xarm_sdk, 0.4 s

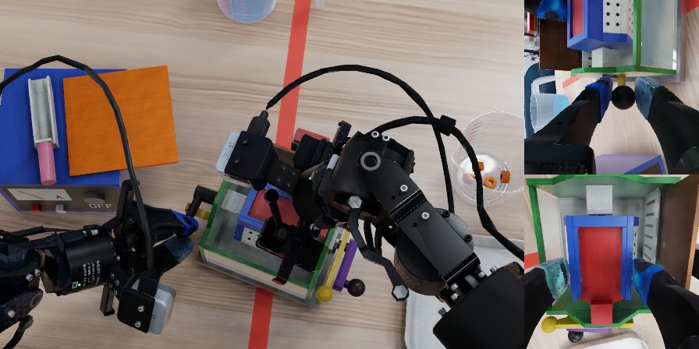R 300 -8 98, 9 35 -93, 97 -26 0, 49. L 269 83 80, 45 -73 -51, -61 16 -77, 20. Camera 57 -20 913, 33 4 -94, 13 -99 0
right.set_servo_cartesian([300.0, -7.8, 98.3, 179.9, -21.3, 75.2])
right.set_gripper_position(463)
left.set_servo_cartesian([269.4, 83.4, 80.4, -123.1, -22.3, -134.4])
left.set_gripper_position(185)

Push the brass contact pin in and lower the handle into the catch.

right.set_gripper_position(282)
left.set_servo_cartesian([271.4, 89.5, 71.1, -119.3, -16.2, -130.2])
left.set_gripper_position(167)
